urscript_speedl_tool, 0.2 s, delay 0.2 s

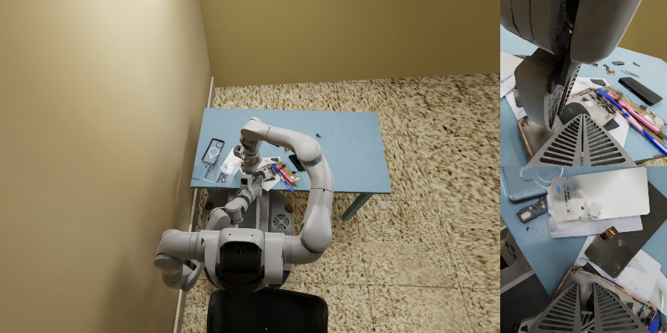R 3 1327 669, 1 100 0, 54 0 84, 18. L 48 1332 654, 37 55 75, 92 -31 -23, 0. Camera 1354, 0 88 48, 100 1 0

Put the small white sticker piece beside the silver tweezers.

speedl(in_tool([0.002, -0.001, 0.010, 0.00, 0.00, 0.00]), a=5) # right
rq_move(216) # right
speedl(in_tool([0.000, 0.000, 0.000, 0.00, 0.00, 0.00]), a=5) # left
rq_move(255) # left
